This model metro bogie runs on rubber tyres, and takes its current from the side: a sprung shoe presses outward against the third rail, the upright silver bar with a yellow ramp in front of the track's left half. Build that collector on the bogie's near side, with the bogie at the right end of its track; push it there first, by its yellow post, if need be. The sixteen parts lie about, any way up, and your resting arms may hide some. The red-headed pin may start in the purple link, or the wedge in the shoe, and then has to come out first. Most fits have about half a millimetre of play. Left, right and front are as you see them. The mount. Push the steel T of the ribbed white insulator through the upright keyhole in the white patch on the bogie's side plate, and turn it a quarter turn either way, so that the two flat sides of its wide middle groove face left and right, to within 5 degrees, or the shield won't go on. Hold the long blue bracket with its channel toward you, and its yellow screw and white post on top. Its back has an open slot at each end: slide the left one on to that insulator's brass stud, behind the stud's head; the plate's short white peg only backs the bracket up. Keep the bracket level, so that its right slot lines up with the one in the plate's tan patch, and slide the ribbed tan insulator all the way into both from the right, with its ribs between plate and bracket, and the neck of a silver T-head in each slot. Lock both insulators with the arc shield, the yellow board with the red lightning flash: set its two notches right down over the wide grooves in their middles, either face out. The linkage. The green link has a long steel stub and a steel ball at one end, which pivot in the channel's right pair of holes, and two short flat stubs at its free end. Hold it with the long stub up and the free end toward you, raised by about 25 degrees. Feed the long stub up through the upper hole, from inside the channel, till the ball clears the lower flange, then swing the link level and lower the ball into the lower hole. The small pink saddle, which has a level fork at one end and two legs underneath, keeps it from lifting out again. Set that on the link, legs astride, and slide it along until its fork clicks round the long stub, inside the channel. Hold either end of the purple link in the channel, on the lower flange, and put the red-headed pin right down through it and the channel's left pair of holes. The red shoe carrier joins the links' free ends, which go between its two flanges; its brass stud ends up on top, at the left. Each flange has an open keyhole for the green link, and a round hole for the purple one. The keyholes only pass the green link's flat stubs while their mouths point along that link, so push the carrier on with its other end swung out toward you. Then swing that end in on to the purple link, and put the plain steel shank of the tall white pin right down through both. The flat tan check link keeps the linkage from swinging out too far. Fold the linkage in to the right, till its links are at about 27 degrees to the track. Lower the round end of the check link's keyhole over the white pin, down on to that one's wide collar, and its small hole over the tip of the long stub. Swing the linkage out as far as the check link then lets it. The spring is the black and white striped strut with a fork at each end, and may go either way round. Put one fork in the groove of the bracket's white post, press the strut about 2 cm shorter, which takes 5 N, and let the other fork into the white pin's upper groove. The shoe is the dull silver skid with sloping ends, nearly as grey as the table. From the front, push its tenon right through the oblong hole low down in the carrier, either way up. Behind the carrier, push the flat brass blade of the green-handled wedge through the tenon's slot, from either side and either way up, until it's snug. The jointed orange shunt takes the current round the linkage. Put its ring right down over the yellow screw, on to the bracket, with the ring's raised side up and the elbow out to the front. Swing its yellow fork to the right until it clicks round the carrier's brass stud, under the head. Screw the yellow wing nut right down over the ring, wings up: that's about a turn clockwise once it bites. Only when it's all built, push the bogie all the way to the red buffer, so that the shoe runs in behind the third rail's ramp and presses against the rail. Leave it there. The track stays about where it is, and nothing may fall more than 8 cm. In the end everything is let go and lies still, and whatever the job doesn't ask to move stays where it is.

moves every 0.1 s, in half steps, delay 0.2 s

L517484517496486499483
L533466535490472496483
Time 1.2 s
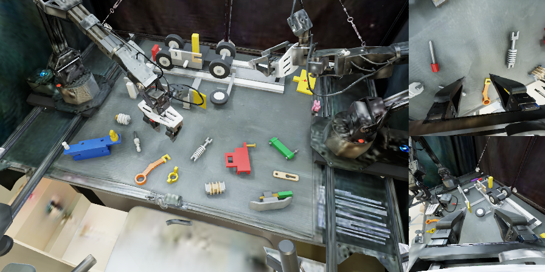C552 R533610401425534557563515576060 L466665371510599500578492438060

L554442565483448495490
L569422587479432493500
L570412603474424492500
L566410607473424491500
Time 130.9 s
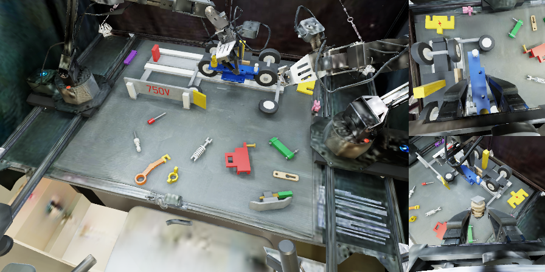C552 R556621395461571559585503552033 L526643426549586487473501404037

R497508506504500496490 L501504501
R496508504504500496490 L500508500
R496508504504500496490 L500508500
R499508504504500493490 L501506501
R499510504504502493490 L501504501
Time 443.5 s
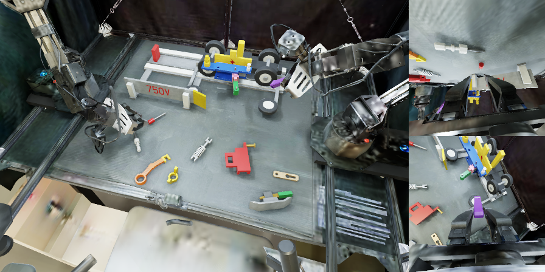C552 R555624393467575557568477569021 L446661385550577540433505574033

R502502518491538536490 L489524517509496505500
R500500514495522523490 L488524519509496505500
R499498507500508508490 L489524517509496505500
R499504504 L489524517510496507500
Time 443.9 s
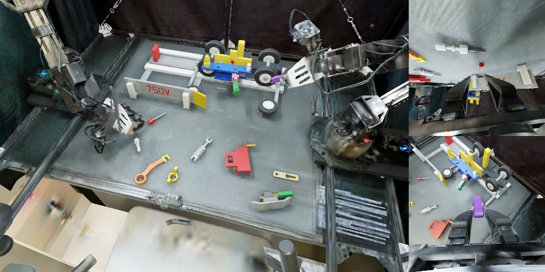C552 R555622395462571560585500553021 L446662385550577540433505574033

R499506504 L488524519510496507500
R500508503 L488526516507498507500
R500508503 L488524516507498507500
R500508503 L489524514507498507500
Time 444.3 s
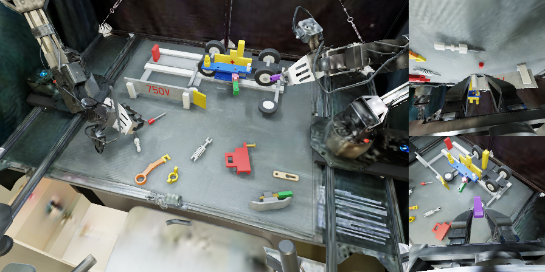C552 R555622395462570560585501553021 L446661385550577541433505574033

R500508503 L489524517509496505500
R500508503 L488526519510496507500
R500508503 L489524517509496505500
R500508503 L489524517509496505500
R500508503 L489526517507496507500
R500508503 L489526517507496507500
R500508503 L489524517507496507500
R500508503 L488524516510498507500
R500508503 L488524519510496507500
R500508503 L486530523512496508500
R500508503 L485534527512496508500
R502508504 L482538530513494510500
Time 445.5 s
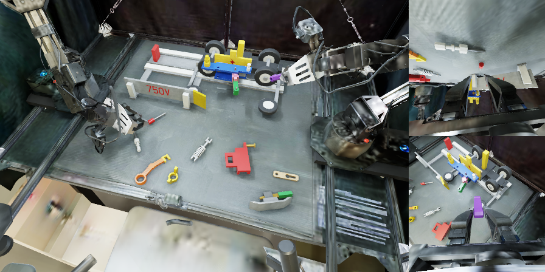C552 R555622395462570560585501553021 L446661385550577541433505574033

R500508503 L484538532514494511500
R500508503 L481538532514494511500
R500508503 L481538532514494511500
R500508503 L479536527512496511500
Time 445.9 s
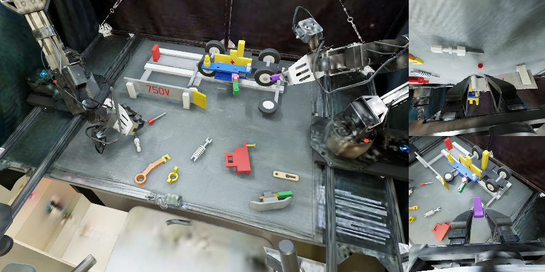C552 R555622395462570560585501553021 L446663386548577542432502573033

R500508503 L482534522510496510500
R501508501 L484530520510496510500
R500508503 L485530522512496508500
R501508501 L486528520510496507500
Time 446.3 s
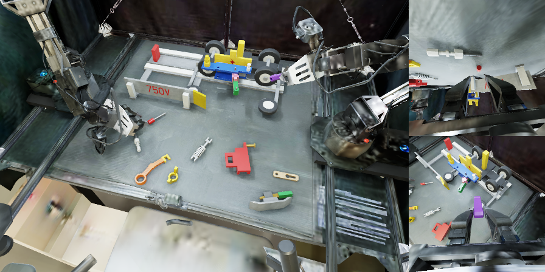C552 R555622396462570560585501553021 L445664387547577543432501573033

R501508501 L486526520510496507500
R501506501 L486526520510498507500
R501506501 L488526519510498507500
R501506501 L486526520510496507500
R501506501 L486526520510496507500
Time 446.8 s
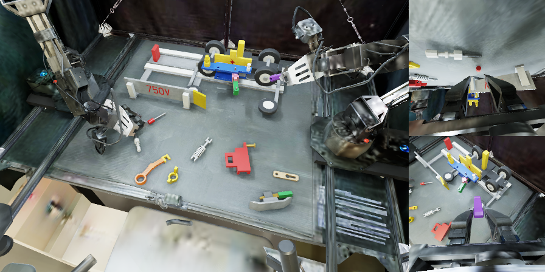C552 R555622396462570560585501553021 L445664387547577543432500573033

R499506501 L486526520509496508500
R500506500 L486526520509496508500
R500506500 L485526519507496507500
R501506501 L486524520510496507500
R501506501 L486526520510498507500
R500506500 L486524520510498507500
R500506500 L487538534510496510500
R500506500 L488550547512496511500
R501506501 L488548547513496510500
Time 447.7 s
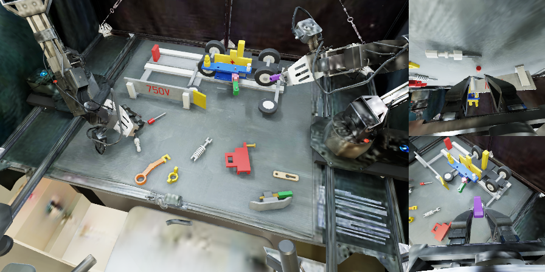C552 R555622396462570561585500553021 L445665387547577543432500573033

R500506500 L493548545512494508500
R500506500 L495548540510496507500
R501506501 L497548538509496508500
R501504501 L492542534510496510500
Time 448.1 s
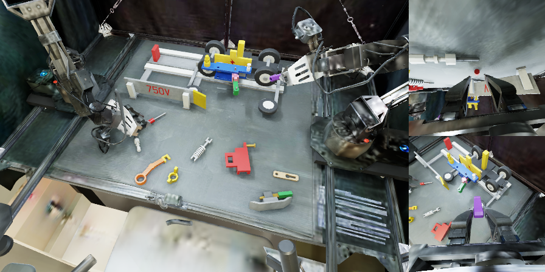C552 R555622396462570561585500553021 L447669391546577544432499573033

R500506500 L488540536510496510500
R501506501 L487538534510496507500
R500506500 L488540536510496507500
R500506500 L487536531510496507500
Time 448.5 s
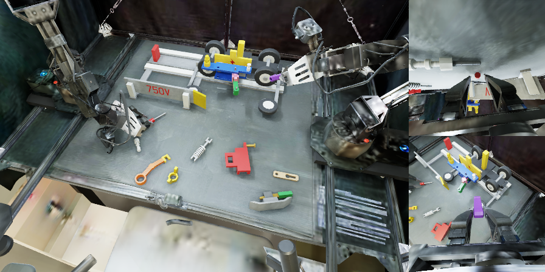C552 R555622396462570561585500553021 L449672392547577544432499573033

R500504500 L488528524509496508500
R500506500 L486524517507496507500
R501506501 L486524520507496507500
R501506501 L486524517507496507500
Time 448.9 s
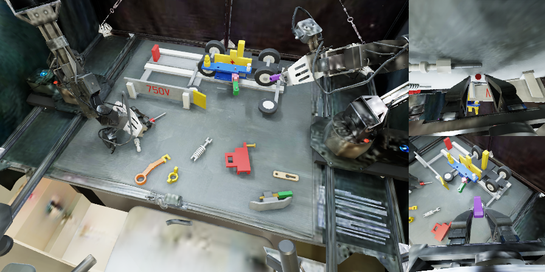C552 R555622396462570561585500553021 L449673393547576544432499574033

R501506501 L485524519509496508500
R500506500 L485524519509496508500
R500506500 L485524519507496507500
R501506501 L486524517507496507500
R500506500 L485526519507496507500
R500506500 L485524519507496507500
R500504500 L485524519507496507500
R501506501 L486524520507494507500
R500506500 L486524520507494507500
R501506501 L486524520509496508500
R500506500 L486524520507496507500
R501506501 L486524520507496507500
R501504501 L485524519507496507474
R500506500 L485524519507494507474
R500506500 L486524520507494507487
R500506500 L485526522509496508494
R501506501 L486524520507496507494
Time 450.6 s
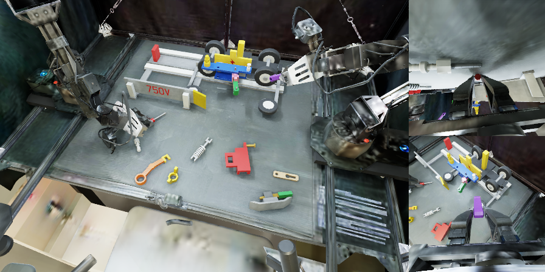C552 R555622396462570561585500553021 L449672393547576544432499574014

R500506500 L485524519507496507494
R501504501 L485524522507494507490
R501504501 L485524522507494507490
R500504500 L486524520507494507490
R501504501 L486524517507496507490
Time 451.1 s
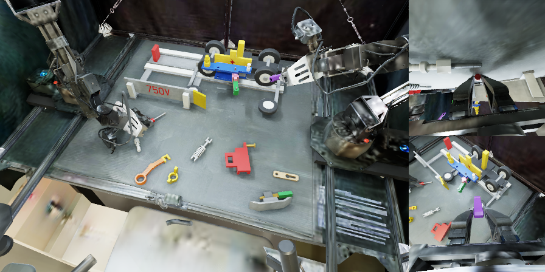C552 R555622396462570561585500553021 L449673393547576544432499574014

L485524519507496507490
L485524519507496507490
R500504500 L485524522507494507490
R501504501 L486524520507494507490
R501504501 L485524519507496507490
L485524519507496507490
L486524520507494507490
L485524519507496507490
L485524519507496507490
L486524520507496507490
L485524519507496507490
L485524519507496507490
L485524519507496507490
L485524519507496507490
R490492499510488487490 L490492516503494506490
R480484500519476474490 L497460509499494501490
R476480502525468465490 L506438508493484493490
R473476502525466463490 L511434505486476486490
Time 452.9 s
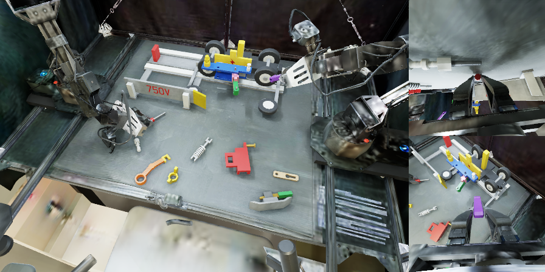C552 R554623396466570563581489557021 L450668392547577543432501574014

R475478503527466460490 L519440507478466479490
R475480503527466460490 L527444506471456472490
R473480505526466458490 L527452509468452472490
R472480504526468458490 L524456515470450474490
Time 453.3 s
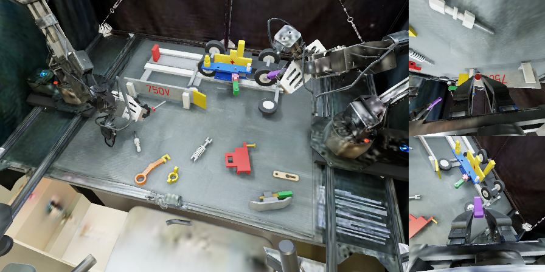C552 R551621398471568568559457568021 L454654391552576539423523559014

R472480504524468457490 L520458516470452474490
R470478502524468457490 L520458519470452474490
R469478501524468457490 L520456519468452475490
R470478499523470458490 L520454519468452475490
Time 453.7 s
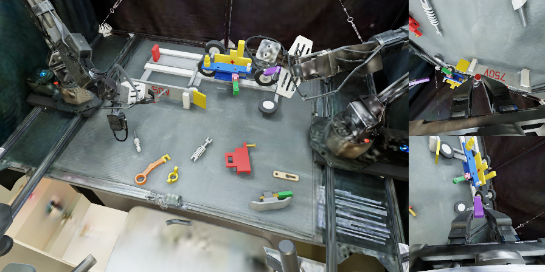C552 R547620399477564573526432568021 L459642393556574537417549527014

R469480498522470457490 L516456521467450474490
R469482498520470456490 L513458524468452475490
R467480499520472456490 L515462525468452475490
R466482498520472456490 L516468524467454474490
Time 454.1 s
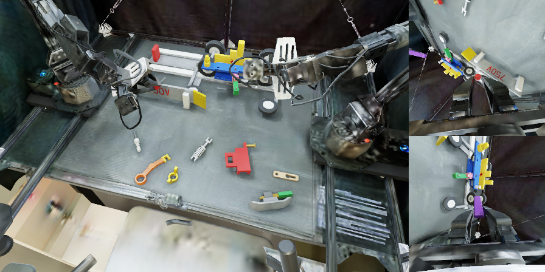C552 R542619400483559579484420557021 L462629397560571537428568487014

R466480495520472456490 L516478524467454474490
R467482497520472453490 L519482524465454473490
R466482495520472453490 L515498525468454475490
R464484494519472454490 L513510527468456475490
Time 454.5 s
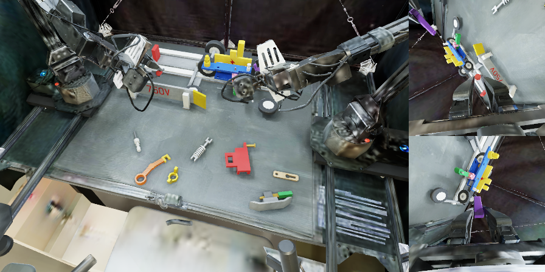C552 R537619401487554583448425541021 L464622402563568538451572452014

R466486492517474453490 L519524524471456475490
R466486492517476453490 L522538524473456477490
R466486492519476451490 L520544525471458478490
R463486490519476451490 L519548524471458478490
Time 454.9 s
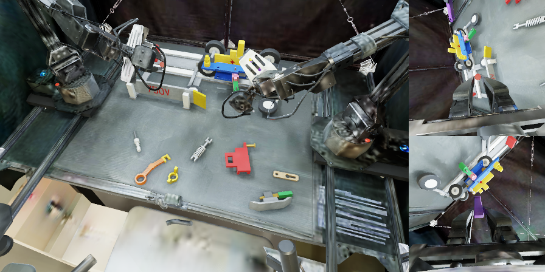C552 R532619401490548587423441524021 L467620405566564539478566428014

R463488490517478450490 L518546525470460477490
R464490488517478450490 L518548522470460477490
R464490488517480450490 L518548522467462477490
R464490488517480450490 L516548524467462477490
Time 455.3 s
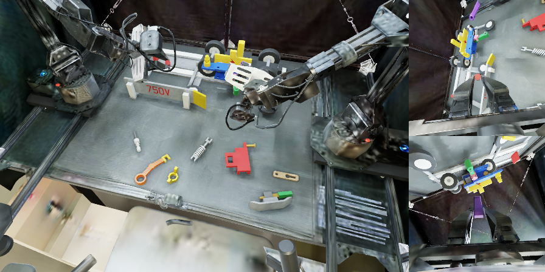C552 R526620400493541591404472506021 L470622409568560541511547412014

R466492487516482449490 L515548522467464477490
R467492485516482449490 L513550524467464480490
R466494484516482449490 L513550521467466480490
R464494482516482449490 L510552521467466482490
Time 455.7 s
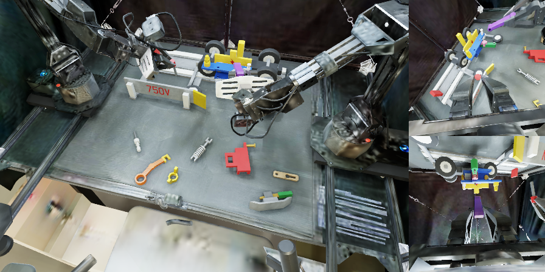C552 R521622399496533594401508492021 L473624412571557541539517409014

R466496484517484447490 L506546511481480493490
R466496484516486446490 L502540504497494503490
R466498481516486446490 L499538501504500510490
R466498481516486446490 L497538503506498511490
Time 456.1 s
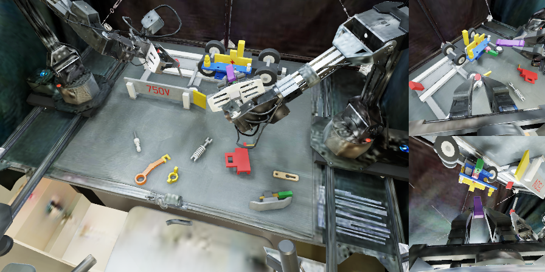C552 R514625398497524597415550485021 L475625414573555541551496414014

R468500481516488446490 L499538501504498510490
R470502480517490447490 L497538503504498510490
R471504478517490444490 L497540503506498511490
R471504478517490444490 L497540503506500511490
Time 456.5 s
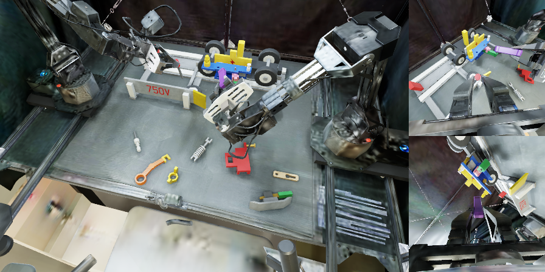C552 R509628396497517599437577485021 L475625414573555541551496414014

R471504475517492444490 L499538504506500511490
R473506477517492444490 L499538504506498511490
R477508489516496449490 L496538504506498511490
R482512502514498453490 L497538503506498511490
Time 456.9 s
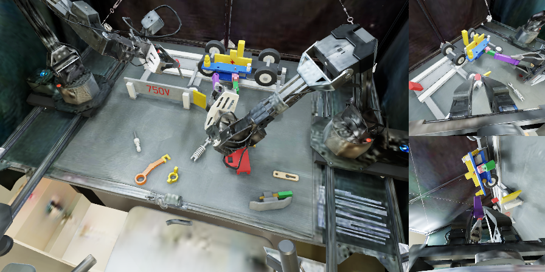C552 R504633394496507600473596492021 L475625414573555541551496414014

R498530537512500467490 L497538503506498511490
R512544566509502479490 L497536503504498510490
R520542574504502490490 L497538503504498510490
R523534569 L497538503504500510490
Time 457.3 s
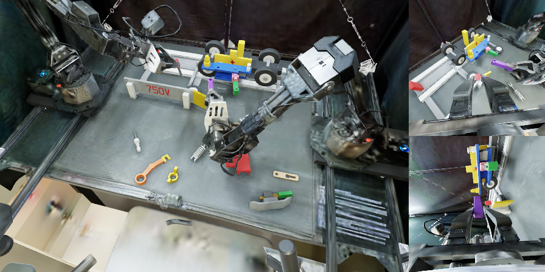C552 R503643400495501600499600499021 L475625414573555541551496414014

R515520536501502499490 L497536503506500511490
R506512511501500499490 L497538503506500511490
L497538503504498510490
R501490496 L497536503504498510490
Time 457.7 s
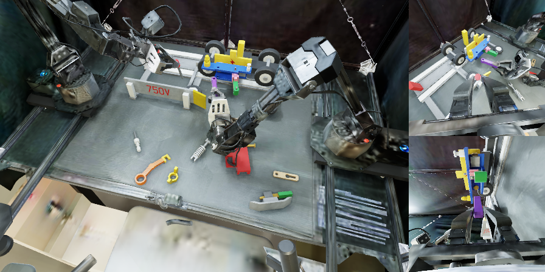C552 R505649407496500600501600500021 L475625414573555541551496414014

R503484494 L497538503506498511490
R503482494 L497536503506498511490
R504482496 L497538503506498511490
R501482496 L497538503506498511490
R504482496 L499536501504500510490
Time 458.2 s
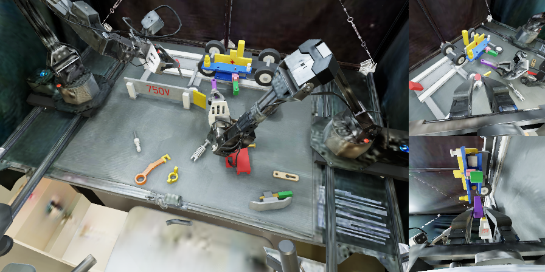C552 R505650407495500600502600500021 L475625414573555541551496414014

R504482496 L499536501504500510490
R504482496 L497536503504498510490
R501482496 L497536503506498511490
R501480496 L497536503506498511490
R504482496 L497536503504498510490
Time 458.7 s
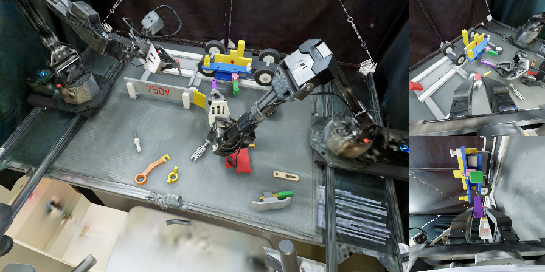C552 R505650407495500600502600500021 L475625414573555541551496414014

R506482497 L497536503504500510490
R501480496 L500536503504500510490
R509476505 L497536503504500510490
R513472512500504503490 L497534506507498510490
R512472511 L497536506507498510490
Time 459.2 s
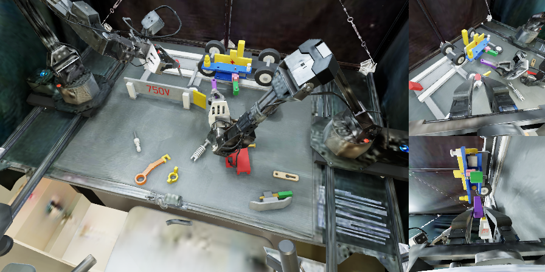C552 R505650407495500600502600500021 L475625413573555540551496414014

R510466515500504506490 L497536506506498511490
R510464515500502506490 L497536506504498510490
R510464512500502506490 L497536503504498510490
R509466511500502506490 L497536503504498510490
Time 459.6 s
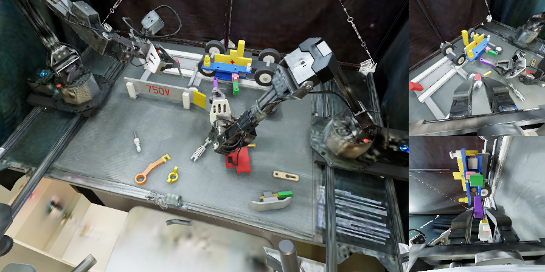C552 R506650409495500600503600500021 L475625414573555541551496414014

R509466511500502506490 L496538504506498511490
R507466513500502508490 L497536503504500510490
R504468504502500507490 L497536503504498510490
R500474497500500506490 L497538503506498511490
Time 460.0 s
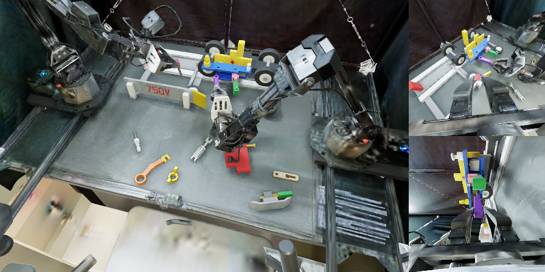C552 R507649411496500600503600500021 L475625414573555541551496414014

R500474494500500506490 L497536503506498511490
R500476494 L496538504504498510490
R501474496500502506490 L497536503504498510490
R503474497 L499536504506498511490
R501476496 L499536504506498511490
R501474496 L497538503504498510490
R501474496 L497536503504500510490
R503474497 L499536501506500511490
R503474497 L497536503506498511490
R501474496 L497536503504498510490
R501474496 L497536503504500510490
R501476496 L499536504504500510490
R503474497 L499536504506498508490
R503474497 L496536504506498511490
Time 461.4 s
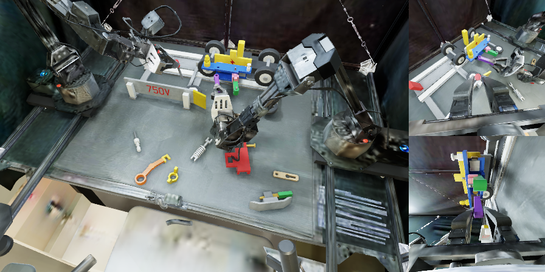C552 R507649412495500600503600500021 L475625413573555540551495414014

R503474497 L496536504506498511490
R501474496 L496538504506498511490
R503474497 L497536503506498511490
R503474497 L497536503506500511490
